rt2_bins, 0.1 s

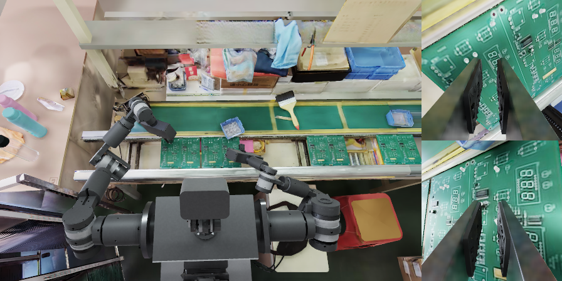R 378 -139 138, 54 42 -73, -1 -86 -50, 12. L 431 174 160, -17 -33 -93, -44 -82 37, 11. Camera -28 -3 1302, 37 -3 -93, -2 -100 2

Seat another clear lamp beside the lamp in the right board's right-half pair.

0 127 129 129 114 100 144 219 126 126 131 113 114 92 213
